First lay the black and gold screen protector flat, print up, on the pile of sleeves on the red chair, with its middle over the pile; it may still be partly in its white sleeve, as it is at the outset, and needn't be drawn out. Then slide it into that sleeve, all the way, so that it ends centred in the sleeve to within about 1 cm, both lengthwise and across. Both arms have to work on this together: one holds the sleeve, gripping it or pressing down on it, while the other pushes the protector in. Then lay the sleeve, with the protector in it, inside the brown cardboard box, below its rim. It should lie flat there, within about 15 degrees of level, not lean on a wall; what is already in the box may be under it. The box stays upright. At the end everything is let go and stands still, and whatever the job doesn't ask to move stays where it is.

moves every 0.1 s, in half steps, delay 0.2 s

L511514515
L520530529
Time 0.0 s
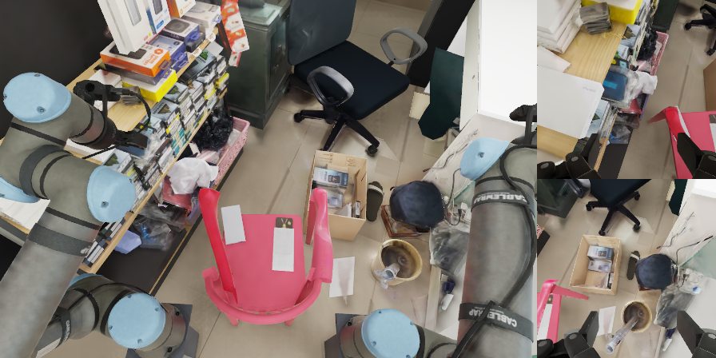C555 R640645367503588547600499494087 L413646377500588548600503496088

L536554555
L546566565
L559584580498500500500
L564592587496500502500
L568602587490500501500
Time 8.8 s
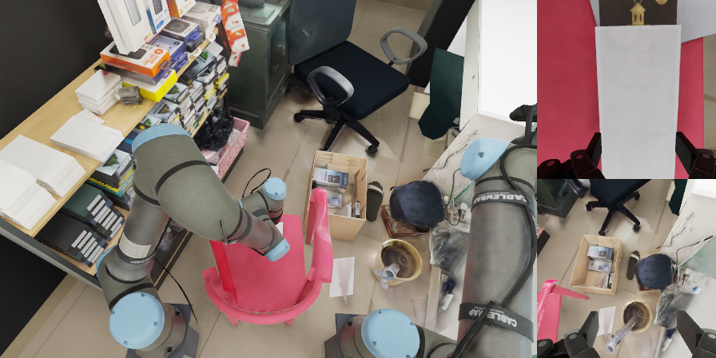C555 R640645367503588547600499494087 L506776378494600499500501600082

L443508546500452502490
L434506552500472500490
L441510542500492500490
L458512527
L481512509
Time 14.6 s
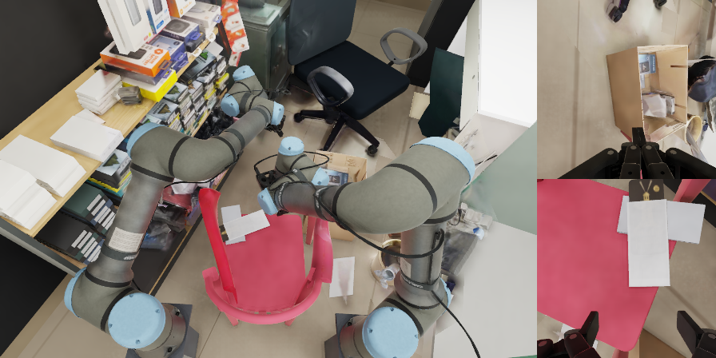C555 R510755393485598485461508592087 L521737474553584484580445476000

R446594498
R476572498
R488556499
R498528500
R500512500
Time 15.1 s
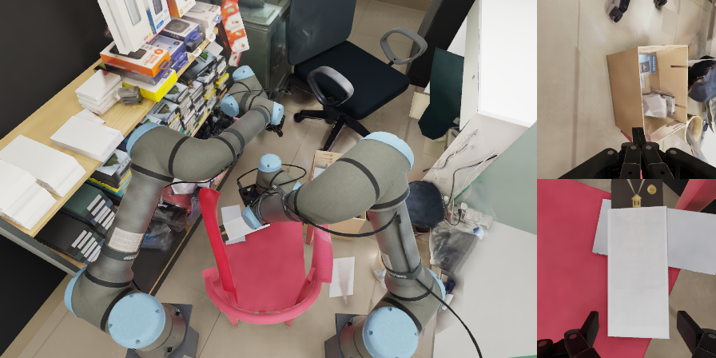C555 R496775392485598485460508591087 L521737474553584484580445476000

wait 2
R496506502
R492514503
R492518503
R496518502
R500514500
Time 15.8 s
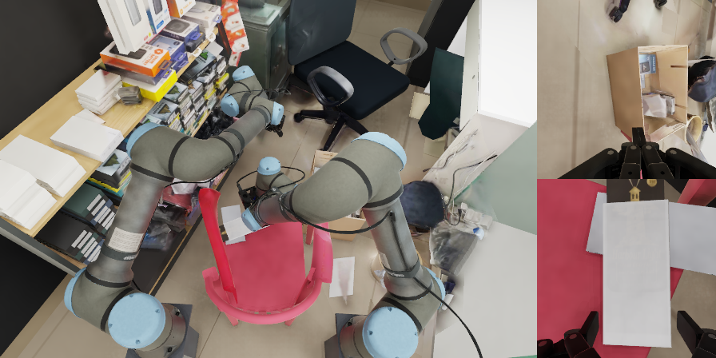C555 R495779393485598485460508591087 L521737474553584484580445476000

R500510500
R500506496
R503504492
R503504492502502500500
R502502494504502502500
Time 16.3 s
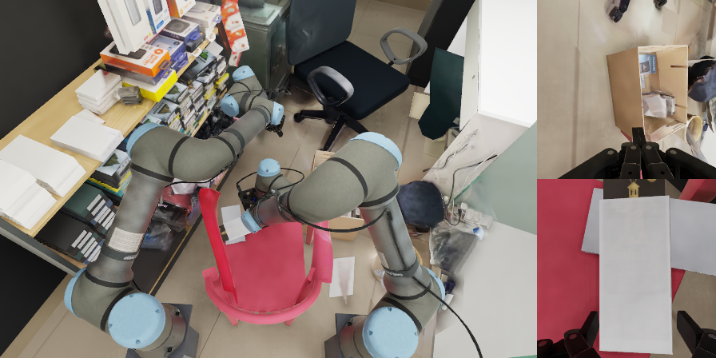C555 R495781393485598485460508591087 L521737474553584484580445476000

R500504500510500505500
R500506502514500505500
R498506502512500503500
hold
hold
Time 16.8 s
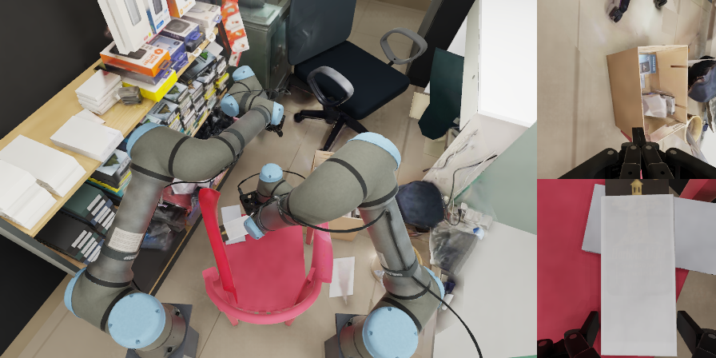C555 R495783392482598491461501592087 L521737474553584484580445476000

hold
hold
R502500500500500500486
R500500500500500500486
R500500500500500500486
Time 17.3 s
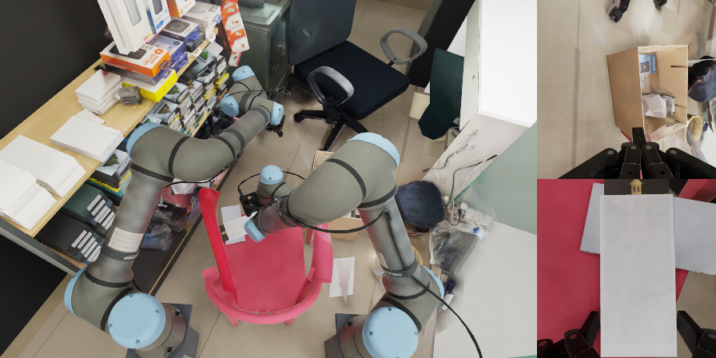C555 R495783392482598492461500592087 L521737474553584484580445476000

R500498500500500500491
R502482500500500500491
R504466500500500500491
R532450498
R560448496
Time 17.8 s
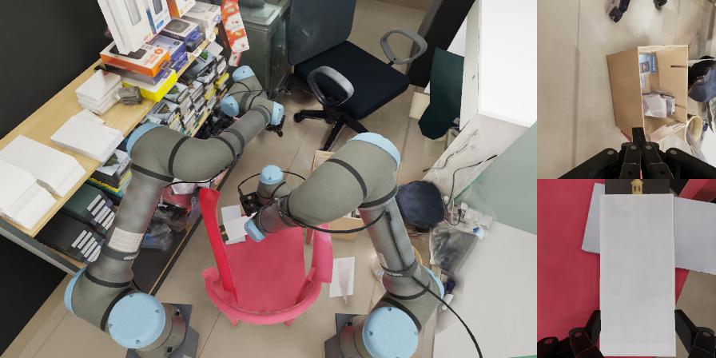C555 R496782392482598492461500592082 L521737474553584484580445476000

R593448521
R603450547
R605464582
R595474597
R588490610500502502490
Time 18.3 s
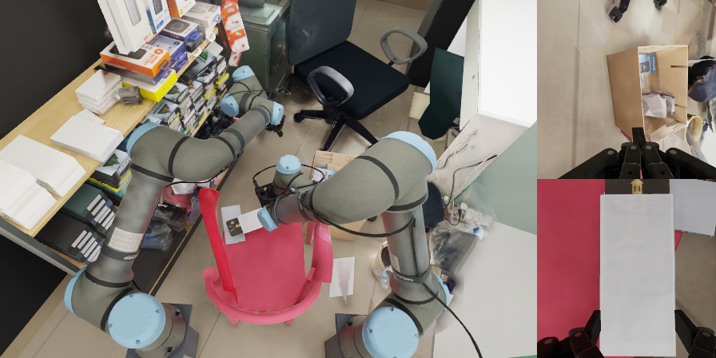C555 R513771397483598492461500592082 L521737474553584484580445476000

R589498608500504502490
R589504608500518506490
R593504605499530510490
R599506599499544514490
R604508596499550516490
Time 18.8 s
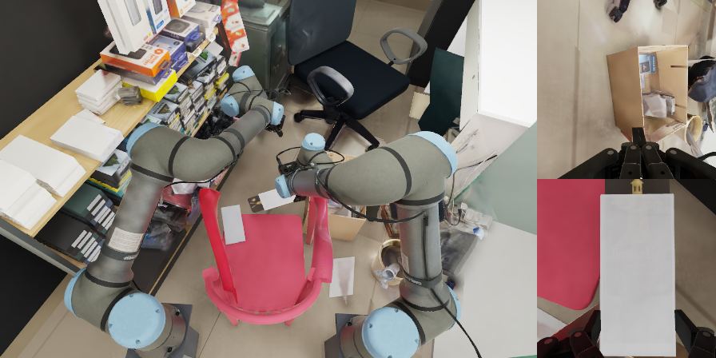C555 R533769421480598494467499594082 L521737474553584484580445476000

R610508586499554518490 L508518495
R615506580499554518490 L515536491
R622502567499550518490 L529570480
R624502561499546516490 L540594471
R613500546499536512490 L549602461
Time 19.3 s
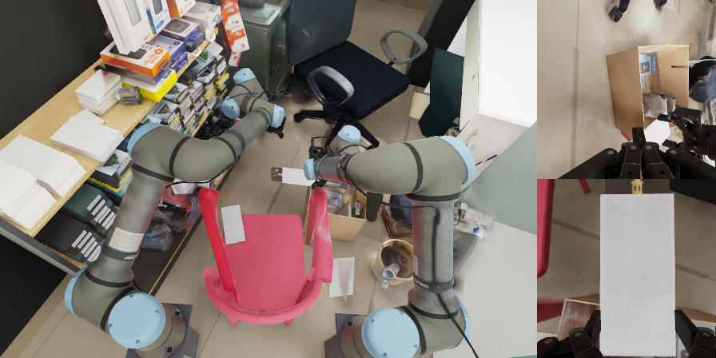C555 R558771441466594503506499600082 L523740473553583484580445476000

R600500537499526508490 L553594460
R572500525502512504490 L550564467
R557500518 L548538477
R528500508 L527514490
R514500505 L512508495
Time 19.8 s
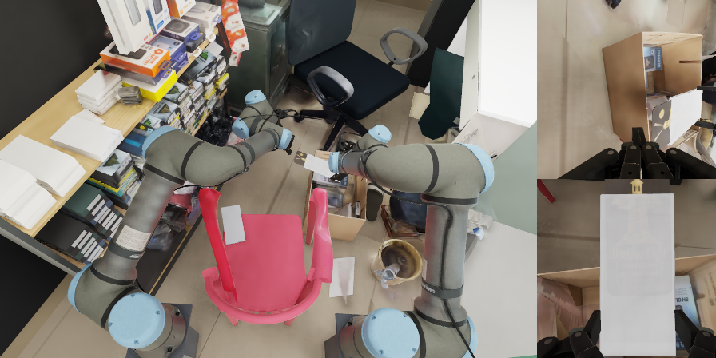C555 R581771450461591512528500596082 L533758466553583484580445476000

hold
hold
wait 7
L512504497
L523508494
L533510492
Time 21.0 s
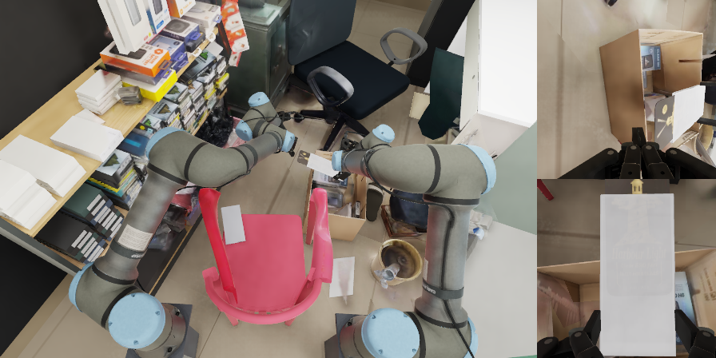C555 R583771451461591512528500596082 L536760465553584484580445476000

L535510492
L537508493
L537508491
L537506491
L537508489
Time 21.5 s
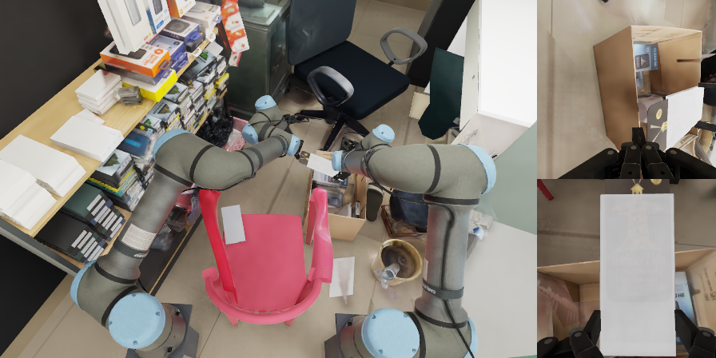C555 R583771451461591512528500596082 L543762463552584484580445476000

L535506490
L531506492
L522502496
L518502497
R498510500501500508490 L510500499
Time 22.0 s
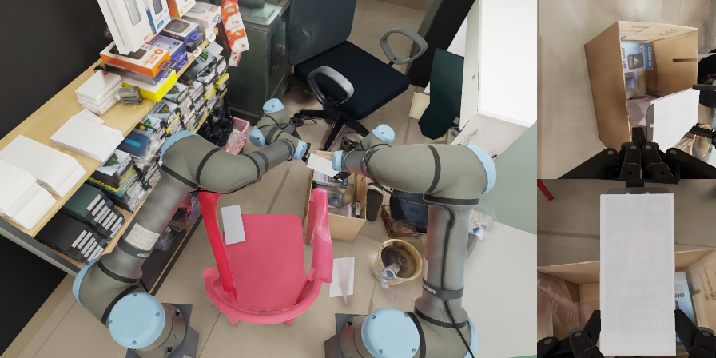C555 R583771451461591512528500596082 L550764460552584484580445476000

R494520502505500516490 L504500500
R486534505510500529490
R479540507511500537490
R478540504511500537490
R480532505510500531490
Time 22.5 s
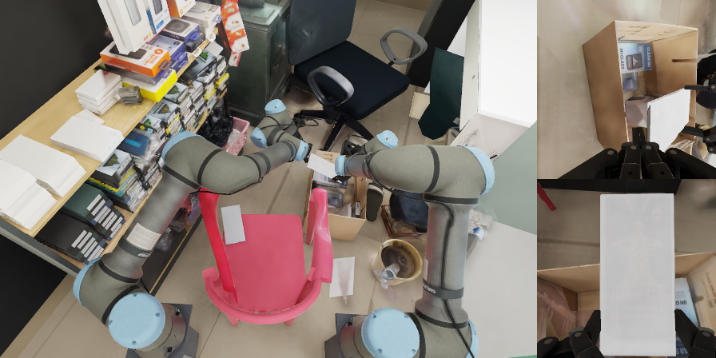C555 R582775451451586515529500596082 L552764460552584484580445476000

R488518503505500516490
R494506502502500506490
hold
hold
hold
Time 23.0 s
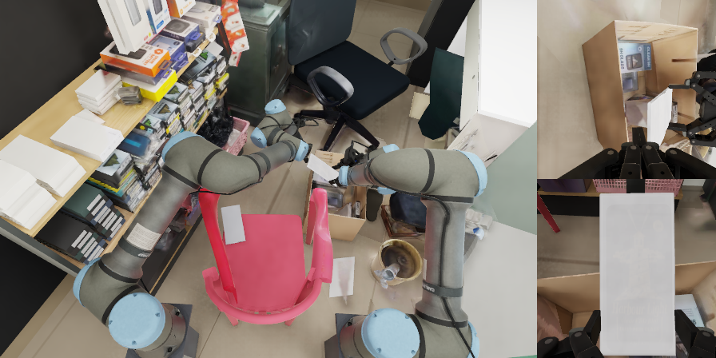C555 R579781452437575519529500596082 L552764460553584484580445476000

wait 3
R514508499 L492488503
R530516496 L481478507
R562526508498502494490 L465454512
R579530520495504488490 L455438517
R584528532490506473490 L453428517
R576524531487506463490 L453430517
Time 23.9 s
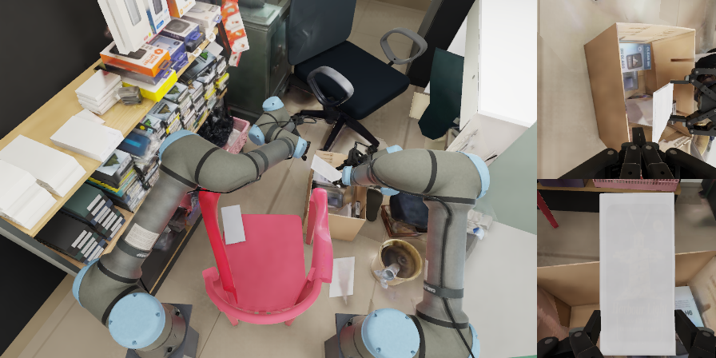C555 R586783453439577519529499596082 L548760461552584484580445476000

R566518535485508455490 L463444511
R559510540487508453490 L471456510
R546506553487510455490 L486478505
R538502563485508455490 L492488503
R514532551488506469490 L498494504
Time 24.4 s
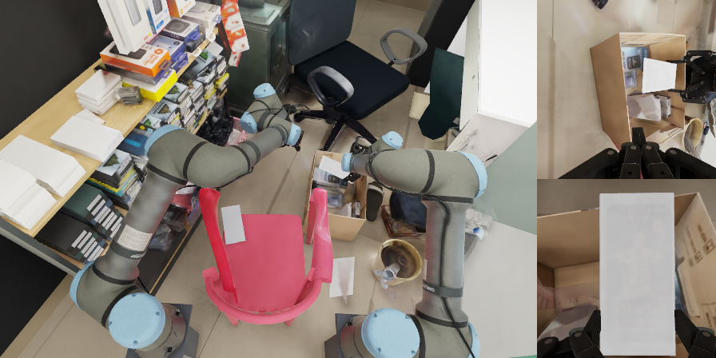C555 R602787461466593513534499594082 L540748463552584484580445476000

R498562530493504479490 L498496504
R491594509498502494490 L498496504
R498602506 L498496502
R502608498
R502606498
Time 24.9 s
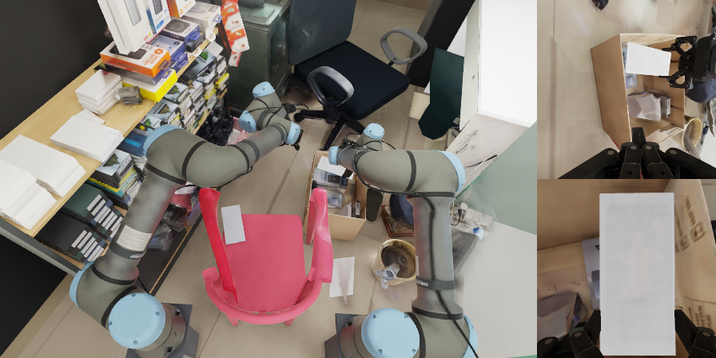C555 R604798470485598509538497593082 L540747464553584484580445476000

R502590498
R502578498
R502550496
R502532496
R502514498498500500514
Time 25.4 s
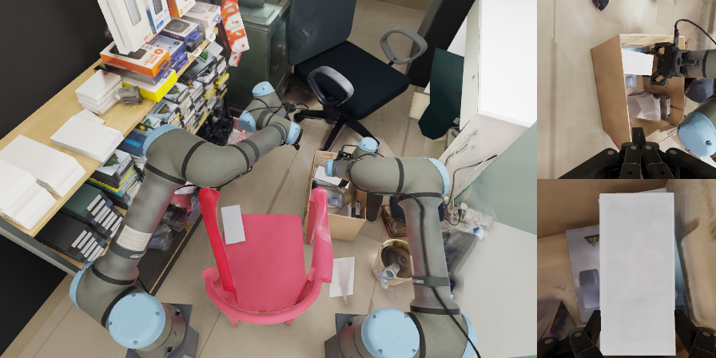C555 R604818470485598509538497593082 L540746464553584484580445476000

R502510498498500500506
R502506498498500500506
R502506496
R502506496
R502504498
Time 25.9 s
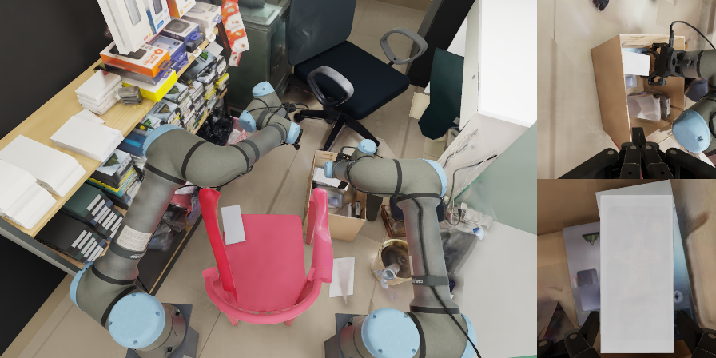C555 R604820470485598508538498593087 L540746464553584484580445476000

hold
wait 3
R500486500
R500470500
R500440500
R500420502
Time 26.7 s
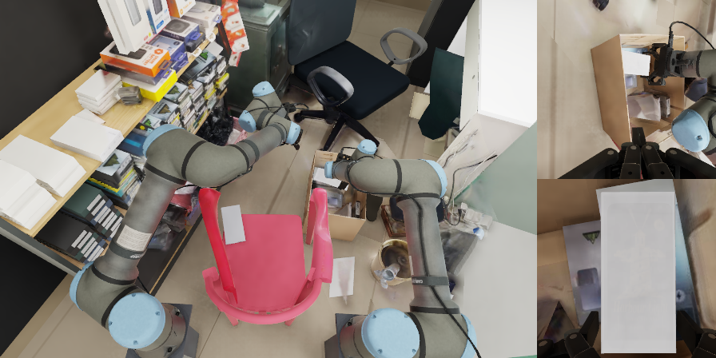C555 R604820469485599508538498593087 L540746464553584484580445476000

R500390502
R500372502
R500354502
R500352502
R500366502
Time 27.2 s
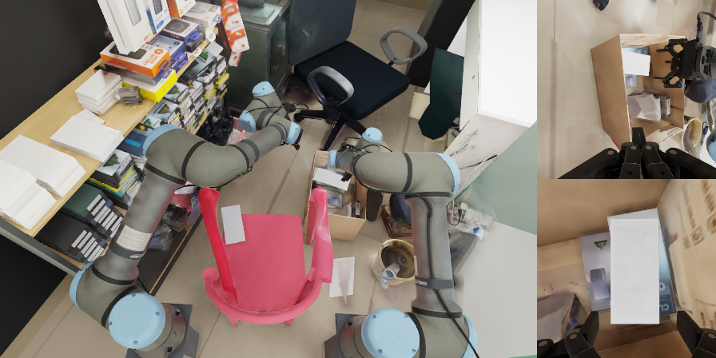C555 R604799469485599508538499593087 L540746464553584484580445476000

R500382502
R500416502
R500436502
R500468500
R500480502
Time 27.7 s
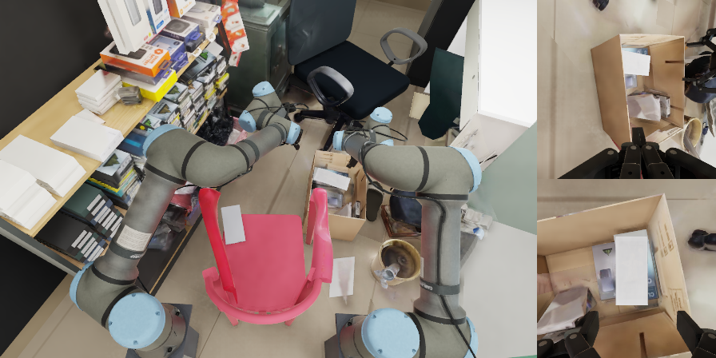C555 R604774469485599508538499593087 L540746464553584484580445476000

R500492502
R500494502
R500494502
R500494502
R500494502
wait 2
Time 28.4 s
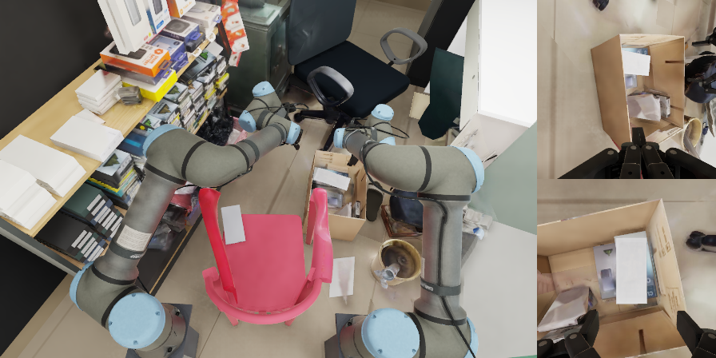C555 R604771469485599508538498593087 L540746464553584484580445476000

hold
hold
L500500500500500500540
L500500500500500500540
L500500500500500500540
L500500500500500500540
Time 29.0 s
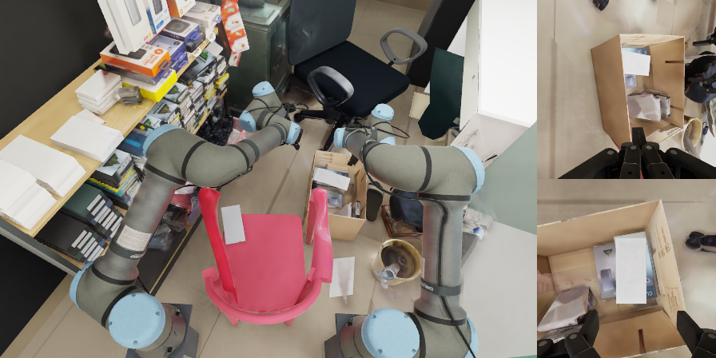C555 R604770469485599508538498593087 L540746464553584484580445476007

L500500500500500500540
L500500500500500500540
L500500500500500500538
L500500500500500500526
L500500500500500500514
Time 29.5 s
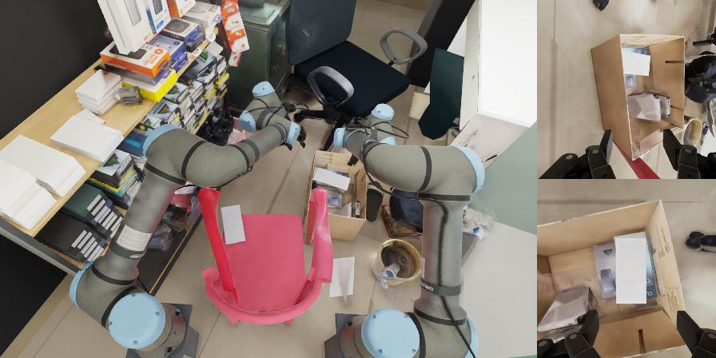C555 R604770469485599508538498593087 L540746464553584484580445476068

hold
hold
hold
hold
hold
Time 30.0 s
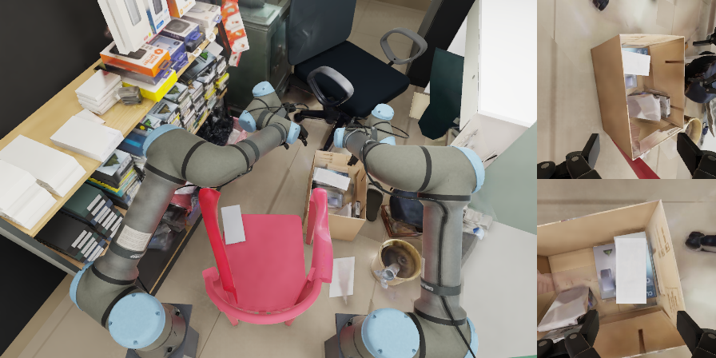C555 R604770469485599508538498593087 L540746464553584484580445476087

hold
hold
hold
hold
hold
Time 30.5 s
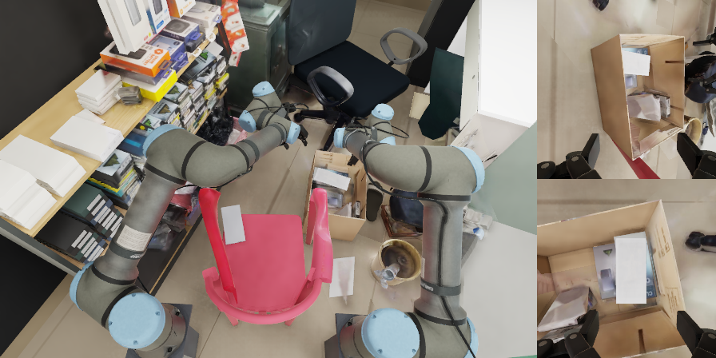C555 R604770469485599508538498593087 L540746464553584484580445476087

hold
hold
hold
hold
hold
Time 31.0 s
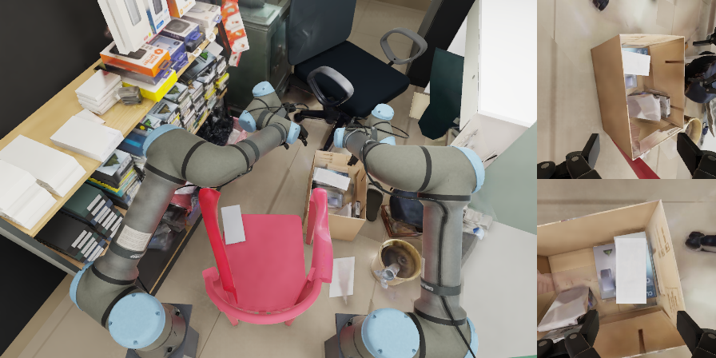C555 R604770469485599508538498593087 L540746464553584484580445476087

done
